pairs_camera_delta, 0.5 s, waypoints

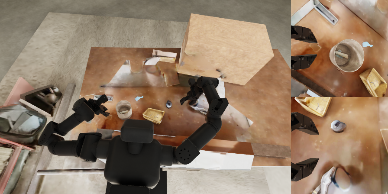R 349 61 1327, -18 50 85, 98 4 19, 73. L -316 121 1245, 22 27 94, 52 78 -35, 35. Camera 1297, 2 -51 -86

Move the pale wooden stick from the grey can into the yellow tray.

R: position x=+0 y=+0 z=+0 rotation rx=+0.0 ry=+0.0 rz=+0.0 grip=+1 | L: position x=+118 y=-49 z=+30 rotation rx=-11.7 ry=-5.7 rz=+22.1 grip=-1
